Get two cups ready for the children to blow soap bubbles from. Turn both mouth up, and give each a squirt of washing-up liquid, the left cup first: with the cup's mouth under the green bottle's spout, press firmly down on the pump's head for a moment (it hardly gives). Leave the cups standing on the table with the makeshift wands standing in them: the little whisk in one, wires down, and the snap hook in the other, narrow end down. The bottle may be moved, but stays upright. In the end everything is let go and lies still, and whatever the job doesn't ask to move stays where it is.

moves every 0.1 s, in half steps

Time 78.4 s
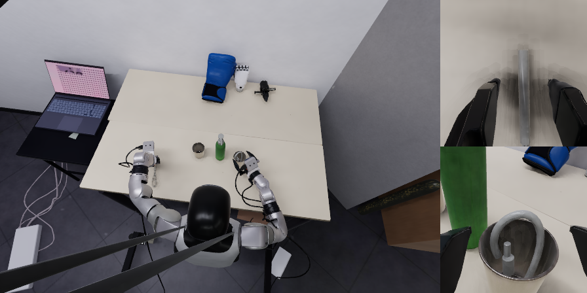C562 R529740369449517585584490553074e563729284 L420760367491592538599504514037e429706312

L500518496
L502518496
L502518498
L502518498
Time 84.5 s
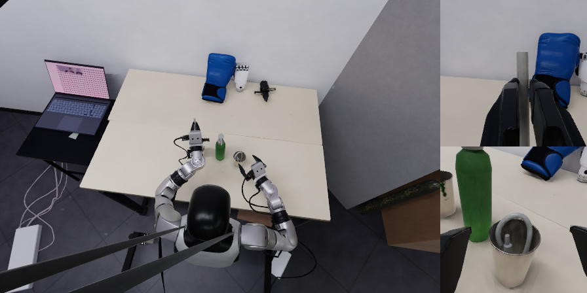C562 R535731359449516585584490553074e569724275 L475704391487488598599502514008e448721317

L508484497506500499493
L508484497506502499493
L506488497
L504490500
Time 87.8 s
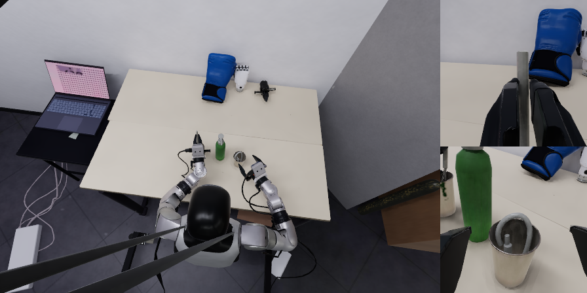C562 R535731359449516585584490553074e569724275 L476728389487485598599501513008e453730309

hold
L500502500500500500540
L500502500500500500540
L500502500500500500540
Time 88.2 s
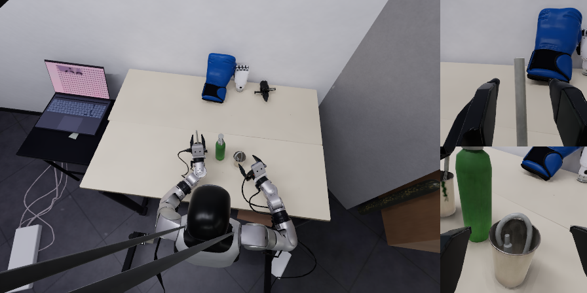C562 R535731359449516585584490553074e569724275 L476728390487485598599502513044e453730309

L500500500500500500537
L500500500500500500524
L500500500500500500510
hold
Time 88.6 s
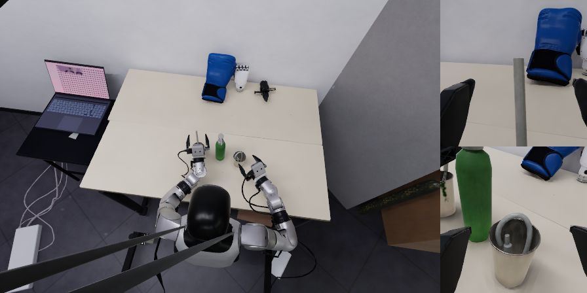C562 R535731359449516585584490553074e569724275 L476728390487485598599502513075e452730309

hold
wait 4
L502496480
L502492462
L503480439504504500500
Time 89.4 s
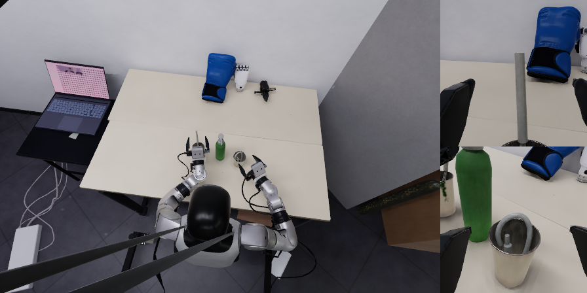C562 R535731359449516585584490553074e569724275 L476728385487486598599502513075e450731306

L503474431508506497500
L501472434508508497500
L502474445508508497500
L499478456506508497500
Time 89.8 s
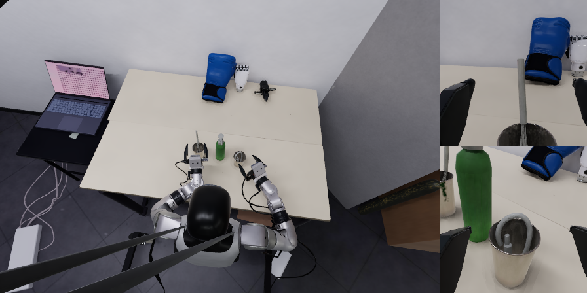C562 R535731359449516585584490553074e569724275 L476724375492482598600500509075e444732301

L498484464506506497500
L497486470504504498500
L497488474
L496490478502502498500
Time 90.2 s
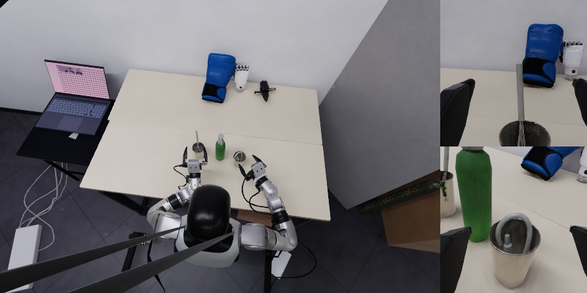C562 R535731359449516585584490553074e569724275 L476722369494480598600499506075e441732298

L496494482
L496496484502502500500
L496496482
L496496484502502500500
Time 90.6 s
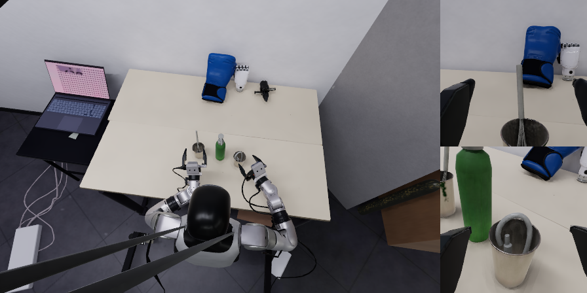C562 R535731359449516585584490553074e569724275 L475721367495479598600499504075e439732296

L497496490
L498498496
hold
L496502498
L498502498
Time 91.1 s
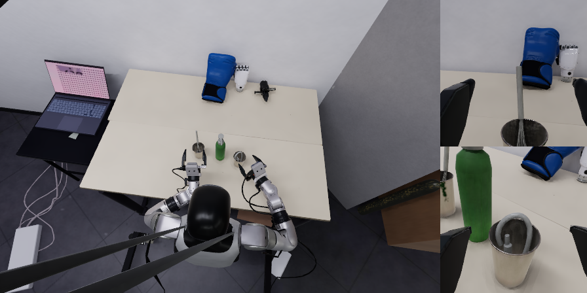C562 R535731359449516585584490553074e569724275 L475721366496479598600498504075e439732295

hold
hold
hold
hold
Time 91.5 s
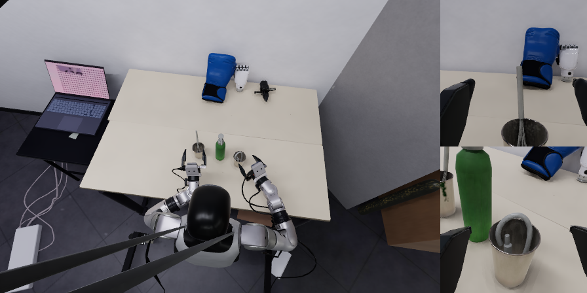C562 R535731359449516585584490553074e569724275 L475721366496479598600498504075e439732295

hold
hold
hold
hold
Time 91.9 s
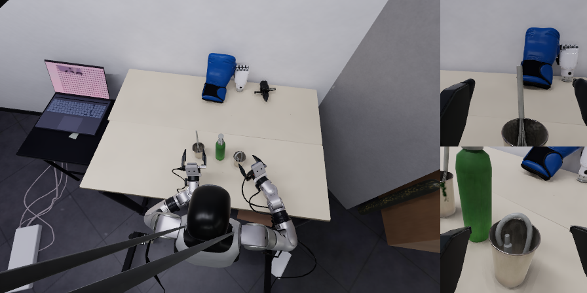C562 R535731359449516585584490553074e569724275 L475721366496479598600498504075e439732295

hold
hold
hold
hold
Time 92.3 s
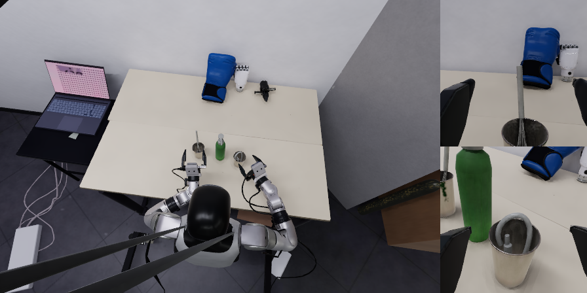C562 R535731359449516585584490553074e569724275 L475721366496479598600498504075e439732295

done
